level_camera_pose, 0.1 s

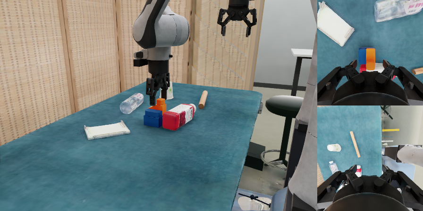R 305 49 1069, -1 100 1, 88 2 -48, 85. L 1 283 931, 1 100 -1, 46 0 89, 85. Camera 372, 0 31 95, 100 0 0
R576512517499600501588502452085 L500571483501600499546500589085

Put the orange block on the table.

L500572483501600499546500589045
